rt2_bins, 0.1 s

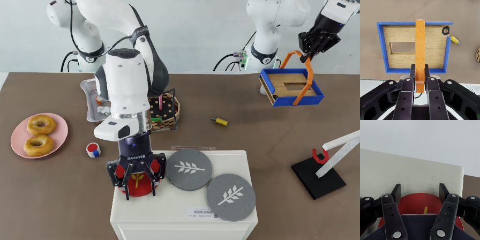R 791 -112 217, 59 9 -80, 17 -99 2, 60. L 394 384 314, 2 -13 -99, 17 -98 13, 15. Camera 1059 -40 887, -59 4 -80, 2 100 3

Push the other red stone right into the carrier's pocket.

0 122 127 128 128 128 128 81 128 128 128 128 128 128 254
